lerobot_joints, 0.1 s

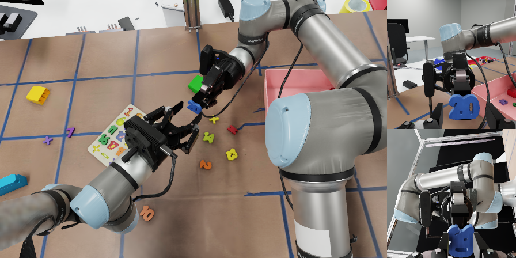R joints 95 -30 45 0 -46 -99, 501 -6 258, -75 62 20, -17 11 -98, 30. L joints -102 -111 -139 57 63 6, 479 11 263, 75 -63 -20, -64 -77 1, 53. Camera 186 -21 808, 41 4 -91, -4 -100 -6
{"right_j1.pos": 95.3, "right_j2.pos": -30.0, "right_j3.pos": 45.3, "right_j4.pos": 0.0, "right_j5.pos": -46.2, "right_j6.pos": -99.3, "right_grip.pos": 35, "left_j1.pos": -102.1, "left_j2.pos": -111.2, "left_j3.pos": -139.0, "left_j4.pos": 57.1, "left_j5.pos": 63.0, "left_j6.pos": 6.0, "left_grip.pos": 61}

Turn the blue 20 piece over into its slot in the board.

{"right_j1.pos": 95.3, "right_j2.pos": -30.0, "right_j3.pos": 45.3, "right_j4.pos": -0.1, "right_j5.pos": -46.2, "right_j6.pos": -99.3, "right_grip.pos": 0, "left_j1.pos": -102.5, "left_j2.pos": -112.2, "left_j3.pos": -138.1, "left_j4.pos": 57.4, "left_j5.pos": 63.4, "left_j6.pos": 5.6, "left_grip.pos": 57}
